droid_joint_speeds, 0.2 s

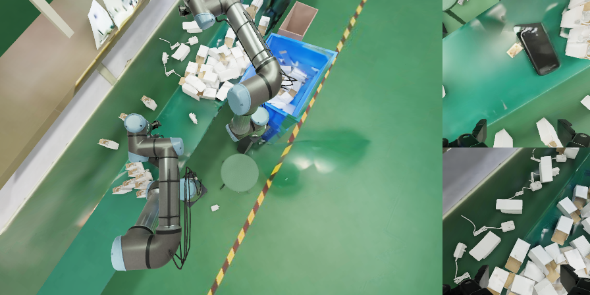R joints 75 -89 80 -104 -100 -161, 588 -371 445, 32 -26 -91, -59 -80 3, 88. L joints 48 -123 122 -102 -81 -23, 353 218 290, 26 -2 -96, 29 95 6, 88. Camera -159 178 1349, 16 -16 -98, -71 -71 0

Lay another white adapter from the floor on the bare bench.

[0.00, 0.00, 0.00, 0.00, 0.00, 0.00, 0.00, -0.60, 0.13, 0.26, 0.01, -0.02, -0.17, 0.00]
